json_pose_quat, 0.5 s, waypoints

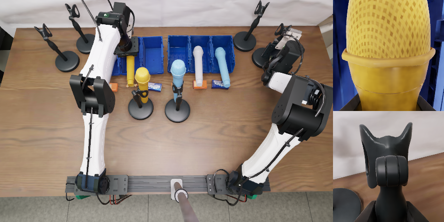R 568 -473 129, 89 -35 -28, -36 -93 1, 24. L 545 159 85, 20 -6 -98, 5 -100 7, 34. Camera 57 -4 791, 30 1 -95, 0 -100 -1
{"right": {"position": [0.568, -0.473, 0.129], "rotation": [0.113, 0.788, -0.143, 0.588], "gripper": 0.024}, "left": {"position": [0.545, 0.159, 0.085], "rotation": [0.034, 0.994, 0.027, 0.098], "gripper": 0.034}}

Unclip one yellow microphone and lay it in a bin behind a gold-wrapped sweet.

{"right": {"gripper": 0.000}, "left": {"position": [0.537, 0.160, 0.075], "rotation": [0.030, 0.996, 0.028, 0.074], "gripper": 0.000}}
